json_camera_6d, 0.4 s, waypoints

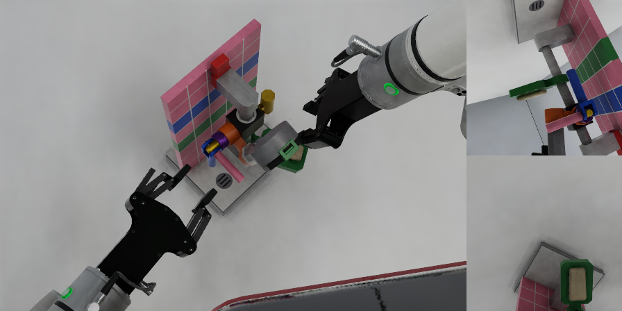R 91 -39 654, -37 23 90, -29 89 -35, 33. L -45 37 620, 57 -67 47, -73 -68 -9, 32. Camera 831, 0 -36 -93
{"right": {"position": [0.091, -0.039, 0.654], "rotation": [0.881, 0.393, 0.264, -0.294, 0.891, -0.346], "gripper": 0.033}, "left": {"position": [-0.045, 0.037, 0.620], "rotation": [-0.378, 0.286, 0.881, -0.726, -0.681, -0.091], "gripper": 0.032}}

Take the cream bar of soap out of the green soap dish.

{"right": {"position": [0.070, -0.012, 0.741], "rotation": [0.879, 0.393, 0.270, -0.291, 0.891, -0.349], "gripper": 0.033}, "left": {"position": [-0.045, 0.037, 0.620], "rotation": [-0.377, 0.286, 0.881, -0.726, -0.681, -0.090], "gripper": 0.033}}
